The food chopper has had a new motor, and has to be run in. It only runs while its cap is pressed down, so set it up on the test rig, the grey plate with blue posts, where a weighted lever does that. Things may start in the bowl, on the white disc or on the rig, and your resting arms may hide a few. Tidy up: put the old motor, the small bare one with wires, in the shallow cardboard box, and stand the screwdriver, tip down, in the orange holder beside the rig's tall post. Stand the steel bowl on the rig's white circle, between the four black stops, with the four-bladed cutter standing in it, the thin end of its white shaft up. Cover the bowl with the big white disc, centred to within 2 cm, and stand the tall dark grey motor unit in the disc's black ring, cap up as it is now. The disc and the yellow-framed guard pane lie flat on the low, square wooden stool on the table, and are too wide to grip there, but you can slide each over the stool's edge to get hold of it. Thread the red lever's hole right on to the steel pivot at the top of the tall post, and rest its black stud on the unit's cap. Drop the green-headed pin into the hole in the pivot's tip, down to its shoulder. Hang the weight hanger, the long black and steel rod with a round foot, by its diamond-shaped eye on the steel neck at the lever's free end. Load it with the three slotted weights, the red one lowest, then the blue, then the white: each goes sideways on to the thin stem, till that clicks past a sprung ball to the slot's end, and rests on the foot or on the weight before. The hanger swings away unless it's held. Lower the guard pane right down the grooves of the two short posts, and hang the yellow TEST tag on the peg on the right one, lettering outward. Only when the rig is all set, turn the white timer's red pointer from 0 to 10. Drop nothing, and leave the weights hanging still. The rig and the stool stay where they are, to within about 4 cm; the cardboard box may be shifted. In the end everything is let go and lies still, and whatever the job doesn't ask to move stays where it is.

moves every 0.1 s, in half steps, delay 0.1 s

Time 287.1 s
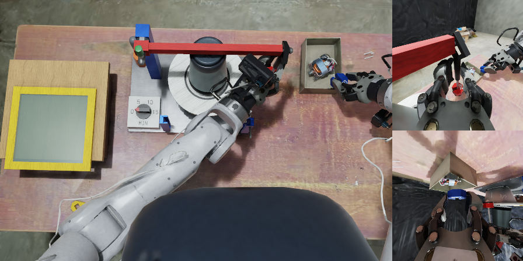C580 R595742323462582544424500434042e586625266 L550707327567500574574500433015e447693229

R454478506502476500490
R456480506502478500490
R442476501502468500490
R452478506502476500490
R452478506502478500490
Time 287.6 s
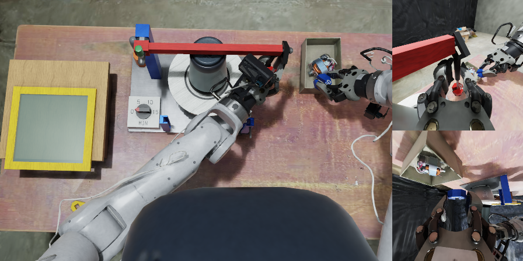C580 R582738321453582533443501418042e580622268 L550707327567500574574500433015e447693229

R440474501502468500490
R450478506504476502490
R456480508504480500490e455502508
R456480504502476500490e445504509
R454486500500476498490
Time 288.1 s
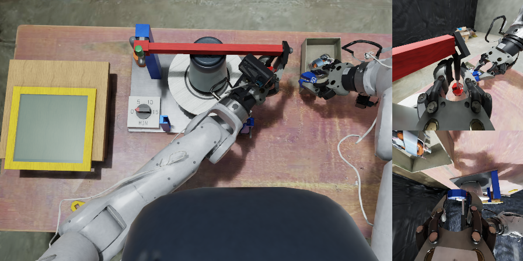C580 R571733321446581523462501408042e573620269 L550707327567500574574500433015e447693229

R474492502502484498490
R477494508502492500490
R477494512e460510503
R475496512e454514504
R480502506
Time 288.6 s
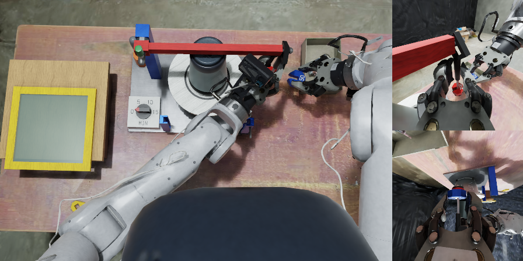C580 R563731322445581519470501405042e565621269 L550707327567500574574500433015e447693229

R484500505
R487498507
R485498507
R483498508e478506500
R487496507e480508500
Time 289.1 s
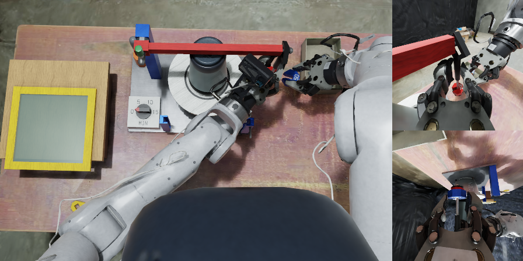C580 R560731322445582518470501405042e561622270 L550707327567500574574500433015e447693229

R494500503
R498498504
R498498504
R498498504
R498498504
R498498504
R498498504
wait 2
